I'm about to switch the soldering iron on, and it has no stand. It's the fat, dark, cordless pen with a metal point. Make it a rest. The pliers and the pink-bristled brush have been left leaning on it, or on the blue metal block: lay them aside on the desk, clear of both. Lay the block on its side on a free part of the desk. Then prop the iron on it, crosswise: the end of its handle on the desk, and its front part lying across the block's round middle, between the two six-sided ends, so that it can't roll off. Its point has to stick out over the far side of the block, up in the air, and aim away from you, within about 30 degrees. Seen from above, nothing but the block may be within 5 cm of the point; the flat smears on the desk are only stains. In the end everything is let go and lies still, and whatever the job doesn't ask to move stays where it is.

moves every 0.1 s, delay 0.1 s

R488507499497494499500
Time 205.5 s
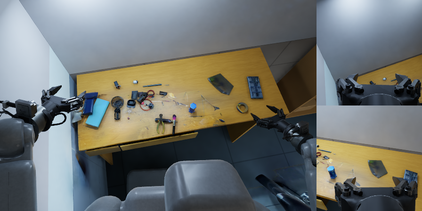C566 R620744357466555576590497543090e645707210 L427671346520558579597501475090e439621203

R476513498495488498500
R463520499493480496493
R456524498491476495493e519473543
R453526499490474494491e519474552
R452529497490474493495
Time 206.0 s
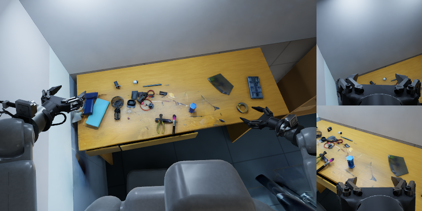C566 R603753355448567553571499571083e651702224 L427671346520558579597501475090e439621203

R454528498492474492493
R455525498494473491495
R456523498495473491493
R455521497496473491495
R456520497497473490493
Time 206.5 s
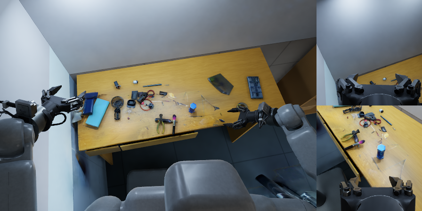C566 R582766353443580519531500595073e654698252 L427671346520558579597501475090e439621203

R457519497498473490495
R458518497499473490493
R459518496500473490495
R460516495501473490493
R461514495501473489495
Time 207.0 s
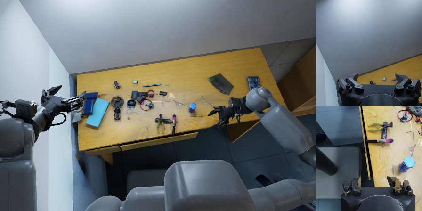C566 R564775351457590494485499599064e648698280 L427671346520558579597501475090e439621203

R463512496503473489493
R463511496504473490495
R466510496504473491493e470483545
R468509496505473491495e468478543
R473506500507473491493
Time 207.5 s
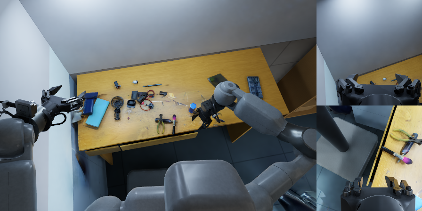C566 R548781349478597486442499582054e635694303 L427671346520558579597501475090e439621203

R472505500508473492495
R472504499508473492493
R473503499508473493495e465472527
R473501501509473494493e466466523
R476499503511474494495
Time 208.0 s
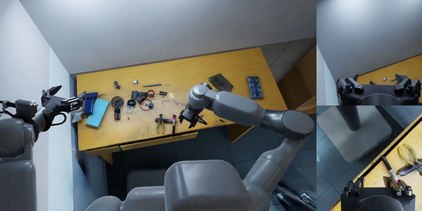C566 R534783350495600495411498546045e620686317 L427671346520558579597501475090e439621203

R474498503510474496493
R473498501509475496500
R479498502508480497495e475476509
R483499500506484498500e478474506
R495499502503492498500
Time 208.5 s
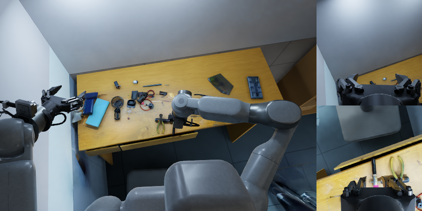C566 R523782351500600509400499510037e609677322 L427671346520558579597501475090e439621203

R498499500
hold
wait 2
R501512501
R501523501
R502533500
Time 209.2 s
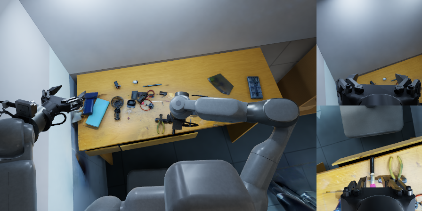C566 R523786352500599510400499507037e606676324 L427671346520558579597501475090e439621203

R501536501
R502532501e491511507
R502527500e492509506
R501520501
R500516501
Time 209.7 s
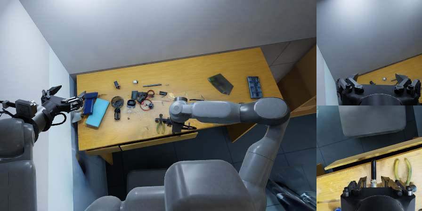C566 R523799353500600510400499507037e603681326 L427671346520558579597501475090e439621203

R500509501500500500463
R501504500500500500463
R500501500500500500475
R500501500500500500489
R500501500500500500489
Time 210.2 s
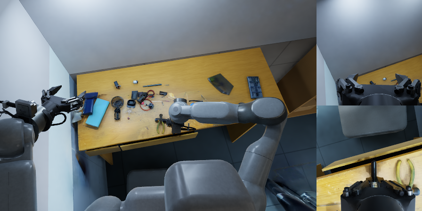C566 R523802353500600510400499507012e602682326 L427671346520558579597501475090e439621203

R500500500500500500489
R500490500
R500479500
R499473501
R499474502
R499485501
R499493502
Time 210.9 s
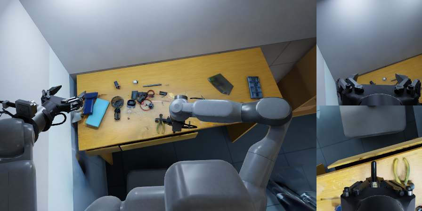C566 R523793353500600510400499507012e604678325 L427671346520558579597501475090e439621203

hold
hold
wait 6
R499501516498502500490
R498501532496504500490
R496502554494507501490
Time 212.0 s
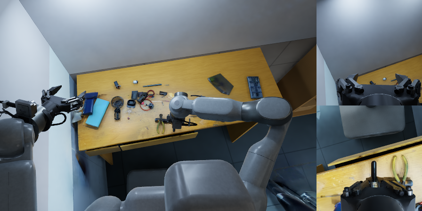C566 R523792359500600507400500509012e601679327 L427671346520558579597501475090e439621203

R494503564492508501490
R495505568493509501490
R493508563494508501490
R495518541496505500490
R495526523498503500490e473518508
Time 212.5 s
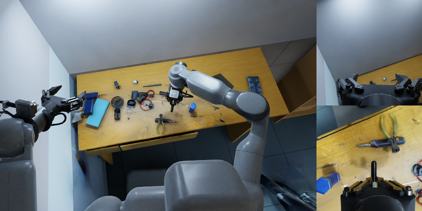C566 R521795387498600495402499521012e588686332 L427671346520558579597501475090e439621203

R496524506
R500518502
R500509500500500499517
R501505499500500499517
R501502500500500500514
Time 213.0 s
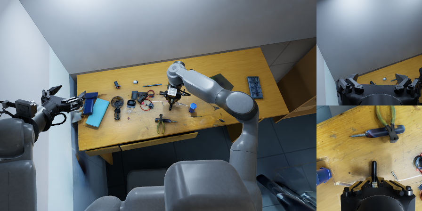C566 R520802389498600493402500522024e582691334 L427671346520558579597501475090e439621203

hold
hold
hold
hold
hold
hold
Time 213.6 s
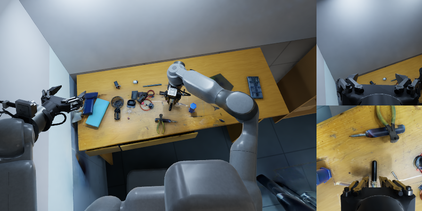C566 R520802389498600493402500522027e583689333 L427671346520558579597501475090e439621203

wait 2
R498486496
R497471493502499500500
R489464476506497500512
R482466459509494500512
R476474444510491500520
R477480441511491499514
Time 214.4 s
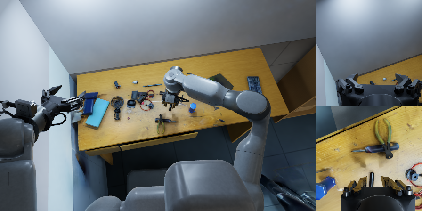C566 R514789375499600504401499516042e589679331 L427671346520558579597501475090e439621203

R477483440510491499520
R477484441510491500514
R481487453508492500514
R485490462505493500508
R492494482503497500505
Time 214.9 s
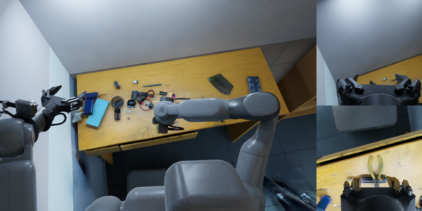C566 R506783350499598519400498504066e590671328 L427671346520558579597501475090e439621203

R496497493
R499498500
hold
hold
hold
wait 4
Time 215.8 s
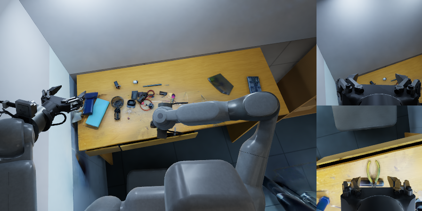C566 R505782348499598520400498503067e588670328 L427671346520558579597501475090e439621203

R499511503500500499500
R499522505500500498500
R500533505
R501536505
R502532505
R502527504
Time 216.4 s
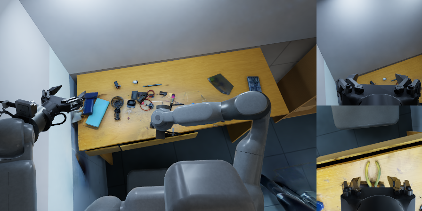C566 R504795351500598521400499503067e585676331 L427671346520558579597501475090e439621203

R501520503e498520505
R502517502e500519504
R501510500499501500462
R501504500500501500462
R500501501500500500472
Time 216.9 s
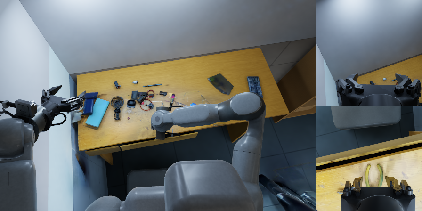C566 R504801352500598521400500504042e584681332 L427671346520558579597501475090e439621203

R500501500500500500488
R500501500500500500488
R500501500500500500488
R500490500
R500479500
R499473501
R499475502
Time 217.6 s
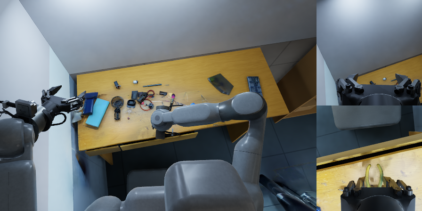C566 R504796352501598521400500503042e585679332 L427671346520558579597501475090e439621203

R500485502e505497498
R500494502
hold
hold
hold
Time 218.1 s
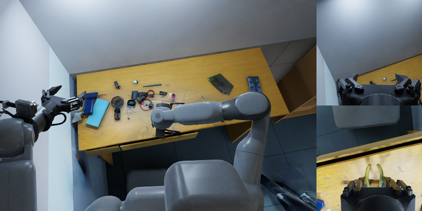C566 R504792352500598521400500504042e589677330 L427671346520558579597501475090e439621203

hold
R506484502499498500490
R511469503499497499490
R533468513499491499490
R553478518497484499490
R570489522495484499490
R572494523495484499490
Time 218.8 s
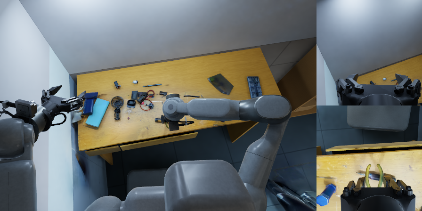C566 R522782356499599515402502479042e602670323 L427671346520558579597501475090e439621203

R572497522495484498490e548500470
R571497522495484498490e518458470
R571497522496484498490
R581493524496481495490e436400476
R593491525495478493490e434423483
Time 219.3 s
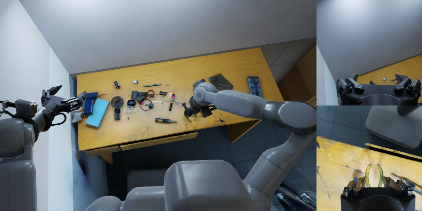C566 R547783365495600506412498452042e610657312 L427671346520558579597501475090e439621203

R607489526494475492490e461455488
R606499523493476492490e477481497
R598510519493479493490e485500508
R568527510495488494490
R532539503497498496490
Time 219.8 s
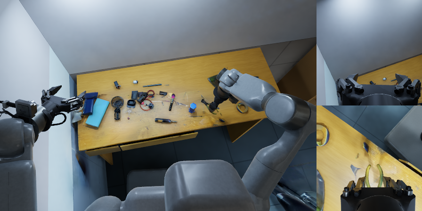C566 R583787375502600499432501427042e598646312 L427671346520558579597501475090e439621203

R503539498e482518521
R501535499e479515519
R504524499
R503517499
R501507501501500500517
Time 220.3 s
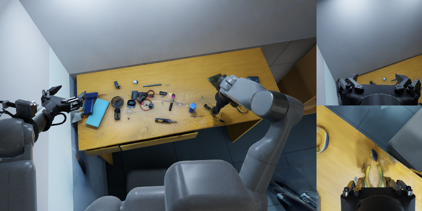C566 R583801374502600497432499427042e593653319 L427671346520558579597501475090e439621203

R500502501501500500517
R500500500500500500514e495498501
Re495499501
hold
hold
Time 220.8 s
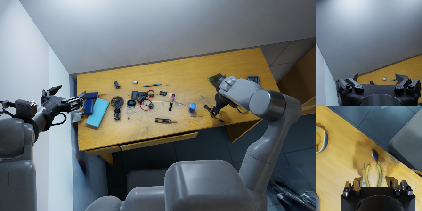C566 R583802374502600498432500426058e592654320 L427671346520558579597501475090e439621203

hold
hold
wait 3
R497484500502500502500
R494468500504501504500
R481464500511503511500
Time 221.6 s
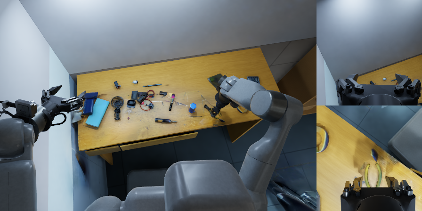C566 R582797374500600500432500427058e596651316 L427671346520558579597501475090e439621203

R469470498518505517500
R463479491520506520500
R462484489520506521500
R464487488519506521500
R465489489518506521500
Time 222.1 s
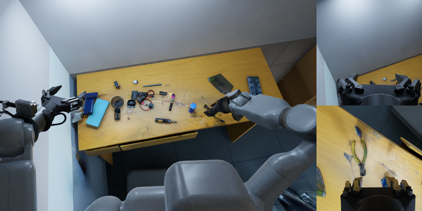C566 R565785374470588537426503433058e615646300 L427671346520558579597501475090e439621203

R471492490514504517500e546529476
R479496490510503512500e537529482
R487496496505503508500
R494499496500501503500
hold
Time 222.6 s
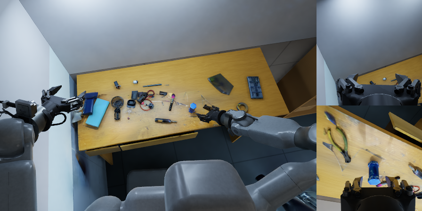C566 R557783371458575551422499437058e629654292 L427671346520558579597501475090e439621203

hold
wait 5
R495509506
R491517512
R488524515
R486527515
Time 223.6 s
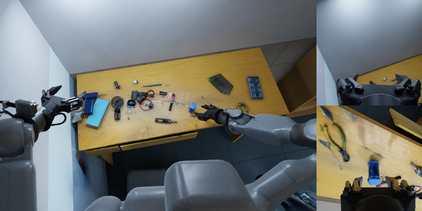C566 R554787376457574552422499437058e627658298 L427671346520558579597501475090e439621203

R487525513
R489522510
R492517508
R494513507
R497507504500499500460
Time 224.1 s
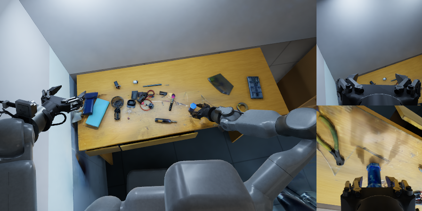C566 R549796381457575551422499437058e622664307 L427671346520558579597501475090e439621203

R499503501500499500460
R500501500500500500470
R500501500500500500487
R500501500500500500487
R500501500500500500487
R500491499
R500481499
